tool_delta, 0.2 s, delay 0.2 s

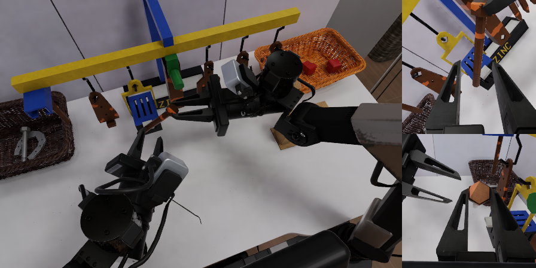R -43 386 247, -98 -4 -17, -16 -6 98, 21. L -91 410 201, 9 17 98, 74 65 -18, 31. Camera 655, 0 89 46, 100 0 0

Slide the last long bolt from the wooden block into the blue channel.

R493500510501500500479 L500499502501500500501
